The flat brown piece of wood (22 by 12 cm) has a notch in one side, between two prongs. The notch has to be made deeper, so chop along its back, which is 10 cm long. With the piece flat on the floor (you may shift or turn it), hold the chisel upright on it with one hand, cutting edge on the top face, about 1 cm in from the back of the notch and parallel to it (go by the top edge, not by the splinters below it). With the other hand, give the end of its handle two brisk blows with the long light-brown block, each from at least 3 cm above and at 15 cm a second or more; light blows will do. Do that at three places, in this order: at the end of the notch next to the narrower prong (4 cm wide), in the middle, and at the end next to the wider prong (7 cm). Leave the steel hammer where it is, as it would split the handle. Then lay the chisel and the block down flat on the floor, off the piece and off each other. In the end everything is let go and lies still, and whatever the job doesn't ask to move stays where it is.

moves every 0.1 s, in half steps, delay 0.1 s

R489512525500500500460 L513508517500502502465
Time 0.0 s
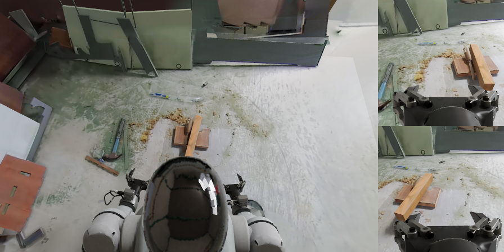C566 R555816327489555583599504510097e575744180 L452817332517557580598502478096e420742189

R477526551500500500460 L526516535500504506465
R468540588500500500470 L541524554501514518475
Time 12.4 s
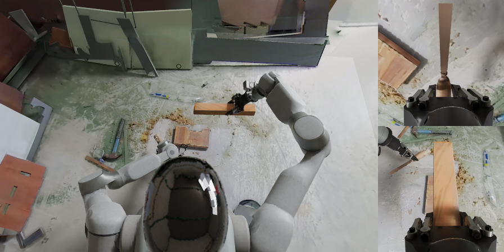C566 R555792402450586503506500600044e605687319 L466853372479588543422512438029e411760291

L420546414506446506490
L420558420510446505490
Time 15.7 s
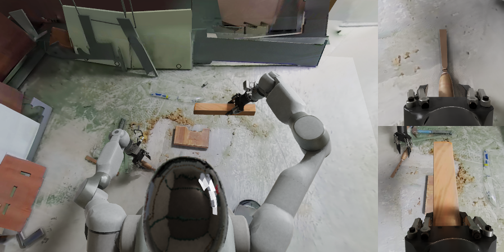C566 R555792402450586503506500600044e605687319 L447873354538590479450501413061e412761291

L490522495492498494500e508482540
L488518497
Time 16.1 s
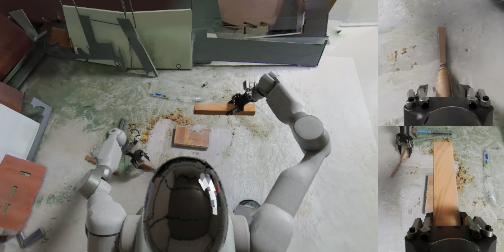C566 R555792402450586503506500600044e605687319 L445876353541588477451499413061e414759296

hold
hold
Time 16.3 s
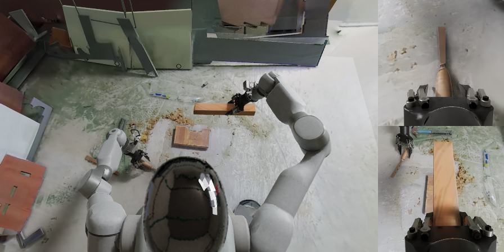C566 R555792402450586503506500600044e605687319 L446876353541588477451499413061e414759296

hold
L500500500500500500460
L500500500500500500460
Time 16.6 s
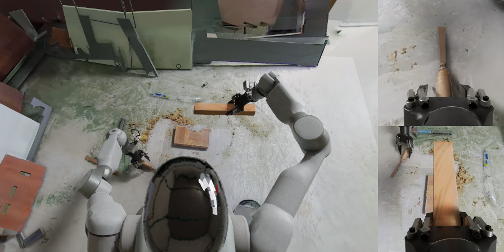C566 R555792402450586503506500600044e605687319 L446876353541588477451499413051e414759296

L500500500500500500460
L500500500500500500468
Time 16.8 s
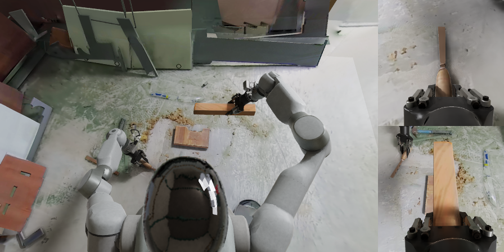C566 R555792402450586503506500600044e605687319 L446876353541588477451499413031e414759296

L500500500500500500469
L500500500500500500469
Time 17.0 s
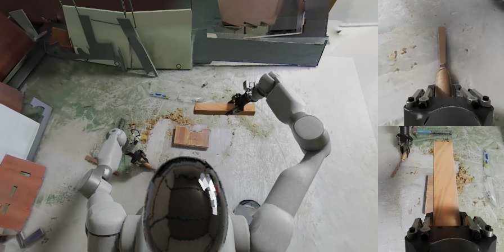C566 R555792402450586503506500600044e605687319 L446876353541588477451499413031e414759296

L508472506
L514442509
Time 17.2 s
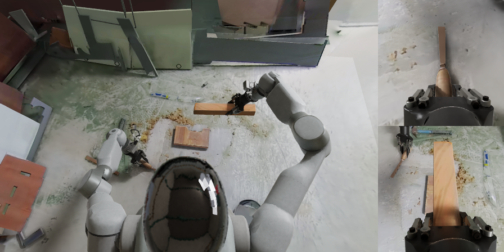C566 R555792402450586503506500600044e605687319 L446875353540588476451498413031e413759295

L540414530516508497490
L562404543530514496490
